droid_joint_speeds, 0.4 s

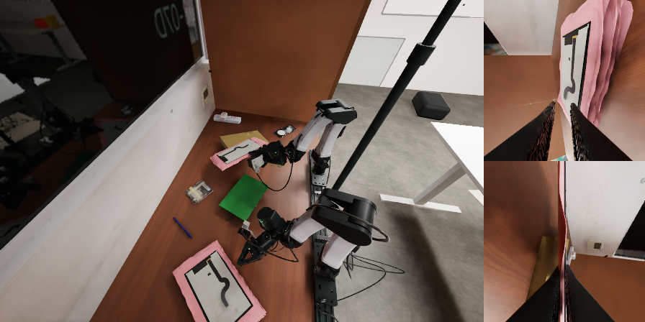R joints 24 88 25 36 44 -67, 365 -214 135, 87 -37 -33, 28 -18 94, 5. L joints -20 94 17 38 -62 53, 303 293 90, 65 70 -31, -19 -25 -95, 20. Camera 257 492 835, 15 -67 -73, -98 -21 0

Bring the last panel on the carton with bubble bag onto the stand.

[0.95, -0.09, 0.11, -0.48, 0.19, 0.35, 1.00, 0.00, 0.00, 0.00, 0.00, 0.00, 0.00, 0.77]
